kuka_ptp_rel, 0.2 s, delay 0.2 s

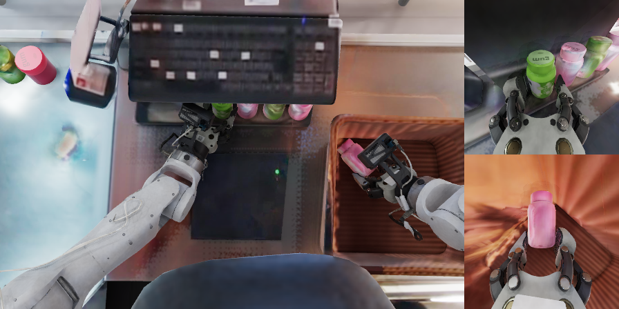R joints -105 -3 81 -118 -22 -5 22, 374 -291 68, 51 42 -75, 61 -79 -2, 52. L joints 55 -68 -27 -74 49 17 15, 538 17 55, 87 -49 -12, -49 -87 0, 56. Camera 193 7 958, 24 -1 -97, -4 -100 0

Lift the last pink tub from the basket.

R: PTP_REL {A1 11.30, A2 8.61, A3 -6.58, A4 -3.65, A5 5.98, A6 -5.41, A7 -2.16}
R: GRIP(32.6)
L: PTP_REL {A1 2.96, A2 4.22, A3 -0.27, A4 -6.33, A5 -0.37, A6 1.38, A7 0.11}
L: GRIP(55.4)
